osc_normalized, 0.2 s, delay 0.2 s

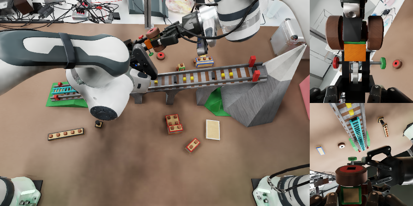R 507 -23 349, 0 87 -50, -92 19 33, 43. L 511 45 302, 93 -20 -31, -36 -50 -79, 47. Camera -1 -5 847, 45 -3 -89, 0 -100 3

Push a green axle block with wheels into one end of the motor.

[0.000, -0.003, 0.000, 0.000, 0.000, 0.000, 0.94, 0.000, 0.000, 0.000, 0.000, 0.000, 0.000, 0.85]
